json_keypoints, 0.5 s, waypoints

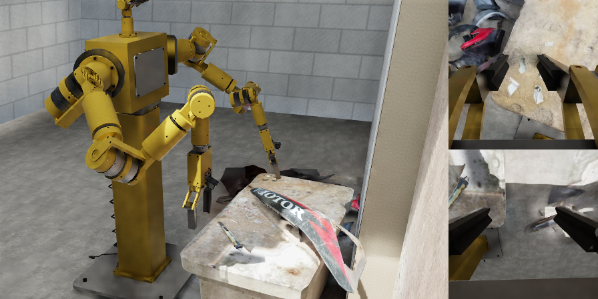R 425 -470 184, -2 0 -100, -2 -100 0, 91. L 456 339 19, 29 11 -95, 34 -94 0, 45. Camera 941 -1677 886, -32 88 -34, 94 34 0
{"right": {"points": [427.8, -470.8, 303.5, 426.5, -414.8, 183.8, 424.0, -525.8, 183.4]}, "left": {"points": [420.7, 325.7, 133.5, 466.7, 308.1, 19.4, 444.6, 369.1, 19.5]}}

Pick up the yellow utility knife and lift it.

{"right": {"points": [427.7, -470.6, 303.5, 426.6, -414.8, 183.7, 424.0, -525.7, 183.4]}, "left": {"points": [413.4, 323.3, 179.4, 459.7, 305.1, 65.3, 437.1, 367.4, 65.4]}}
